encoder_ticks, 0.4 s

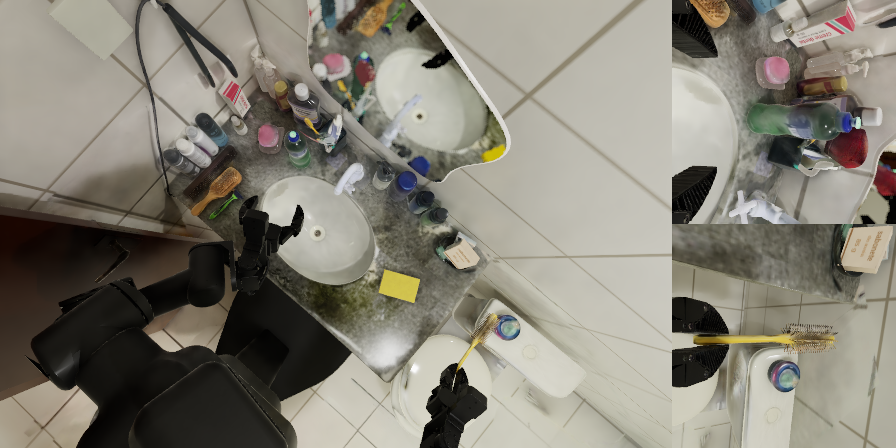R joints 43 -33 -26 -137 -41 58 -8, 301 -403 74, 59 -6 -80, 7 -99 12, 11. L joints 30 23 -16 -139 41 27 67, 333 250 117, 70 38 -60, 48 -88 0, 105. Camera 317 25 1070, 7 7 -100, 65 -76 -1
2533,1673,1748,487,1578,2708,1954,11,2394,2304,1862,468,2519,2355,2806,105

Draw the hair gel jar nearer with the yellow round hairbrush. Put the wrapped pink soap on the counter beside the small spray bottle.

2526,1747,1808,419,1592,2726,1918,0,2394,2304,1862,468,2519,2355,2806,105
